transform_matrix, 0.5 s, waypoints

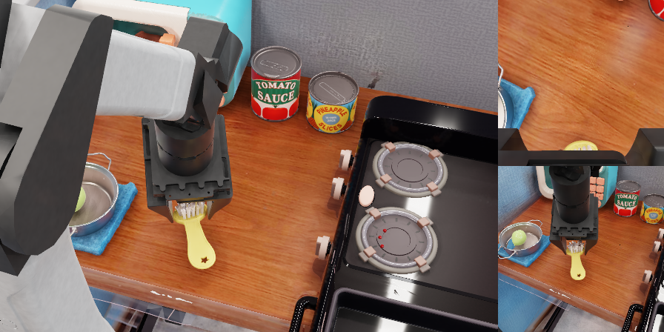R 276 13 38, 34 19 -92, 43 -90 -3, 39. Camera -166 -204 659, 64 21 -74, 31 -95 0
matrix: 0.835 0.431 0.343 0.276 0.388 -0.902 0.190 0.013 0.391 -0.026 -0.920 0.038; gripper: 0.039

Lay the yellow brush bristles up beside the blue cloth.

matrix: 0.848 0.389 0.360 0.285 0.354 -0.921 0.161 0.034 0.395 -0.009 -0.919 0.031; gripper: 0.034
